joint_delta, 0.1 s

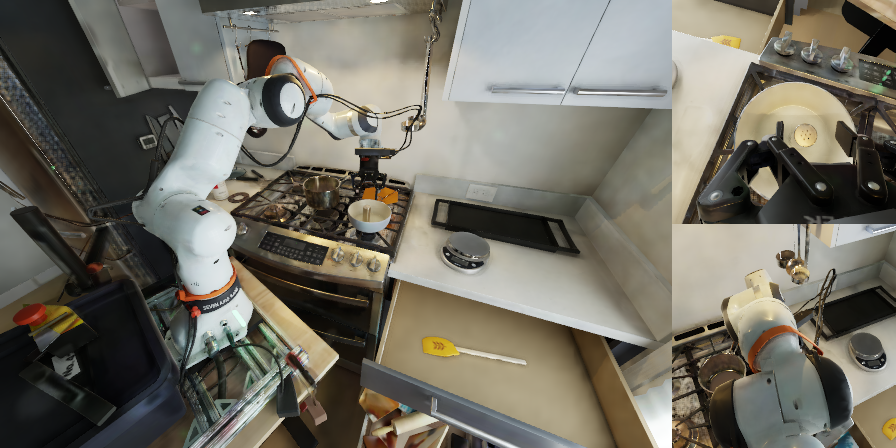R joints 13 41 -11 -76 -11 90 -34, 605 -34 171, -43 -34 -84, -63 78 0, 61. Camera -74 -518 648, 58 57 -59, 69 -73 -2

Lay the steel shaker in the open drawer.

R509511499519483476488501
